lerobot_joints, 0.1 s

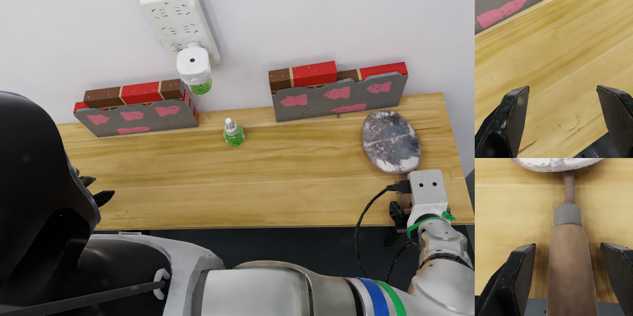R joints -9 -63 46 38 72 -5 19, 234 -355 14, 65 8 -76, 12 -99 -1, 51. L joints 0 87 -44 -6 -62 -13 -8, 216 252 94, 66 -34 -67, -46 -89 0, 55. Camera -17 -189 717, 43 22 -88, 11 -97 -20
{"right_j1.pos": -9.2, "right_j2.pos": -62.9, "right_j3.pos": 46.2, "right_j4.pos": 37.6, "right_j5.pos": 72.2, "right_j6.pos": -5.4, "right_j7.pos": 19.1, "right_grip.pos": 64, "left_j1.pos": -0.3, "left_j2.pos": 86.8, "left_j3.pos": -43.6, "left_j4.pos": -6.2, "left_j5.pos": -62.4, "left_j6.pos": -13.0, "left_j7.pos": -7.9, "left_grip.pos": 69}

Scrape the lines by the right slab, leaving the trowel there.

{"right_j1.pos": -9.2, "right_j2.pos": -62.9, "right_j3.pos": 46.2, "right_j4.pos": 37.6, "right_j5.pos": 72.2, "right_j6.pos": -5.4, "right_j7.pos": 19.1, "right_grip.pos": 70, "left_j1.pos": -0.3, "left_j2.pos": 86.8, "left_j3.pos": -43.6, "left_j4.pos": -6.2, "left_j5.pos": -62.4, "left_j6.pos": -13.0, "left_j7.pos": -7.9, "left_grip.pos": 70}
